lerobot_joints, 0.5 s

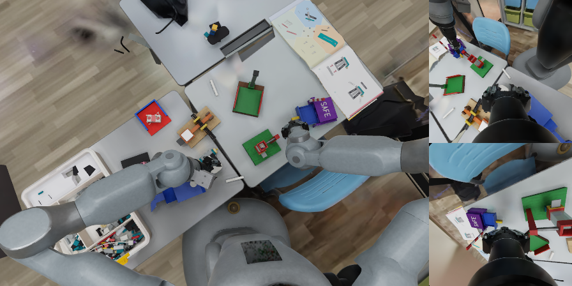R joints 43 48 -109 115 -51 2 -57, 469 -229 74, 48 -16 -86, -12 96 -24, 0. L joints 155 32 -99 -121 -19 22 42, 309 67 104, -2 -43 -90, -88 44 -19, 39. Camera 257 85 1165, 14 -2 -99, -10 -100 0
{"right_j1.pos": 42.5, "right_j2.pos": 48.3, "right_j3.pos": -109.4, "right_j4.pos": 114.8, "right_j5.pos": -50.9, "right_j6.pos": 2.3, "right_j7.pos": -57.0, "right_grip.pos": 0, "left_j1.pos": 154.8, "left_j2.pos": 32.2, "left_j3.pos": -99.4, "left_j4.pos": -121.3, "left_j5.pos": -19.0, "left_j6.pos": 22.0, "left_j7.pos": 41.7, "left_grip.pos": 39}

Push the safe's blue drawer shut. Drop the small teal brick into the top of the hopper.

{"right_j1.pos": 40.6, "right_j2.pos": 48.3, "right_j3.pos": -108.9, "right_j4.pos": 113.6, "right_j5.pos": -51.8, "right_j6.pos": 2.3, "right_j7.pos": -57.0, "right_grip.pos": 0, "left_j1.pos": 160.1, "left_j2.pos": 33.4, "left_j3.pos": -98.0, "left_j4.pos": -117.2, "left_j5.pos": -32.2, "left_j6.pos": 19.1, "left_j7.pos": 25.2, "left_grip.pos": 38}
